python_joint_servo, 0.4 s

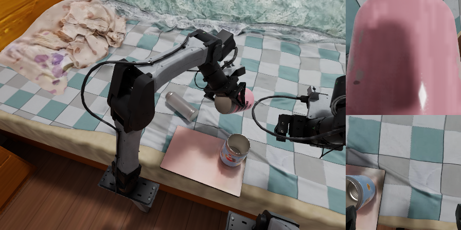R joints 0 64 74 -73 -4 -8, 243 -217 242, 45 7 -89, 15 -99 0, 98. L joints -25 108 102 -69 36 -9, 327 -33 204, -5 -62 -78, -35 -72 60, 84. Camera -113 8 699, 54 21 -82, 35 -94 -1
right.servo_j([0.005, 1.113, 1.289, -1.278, -0.070, -0.132])
right.gripper.move(0.098)
left.servo_j([-0.440, 1.876, 1.784, -1.197, 0.625, -0.155])
left.gripper.move(0.084)

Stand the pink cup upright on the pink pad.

right.servo_j([-0.225, 1.332, 1.699, -1.461, -0.110, -0.202])
left.servo_j([-0.458, 1.626, 1.591, -1.372, 0.741, -0.988])
left.gripper.move(0.043)
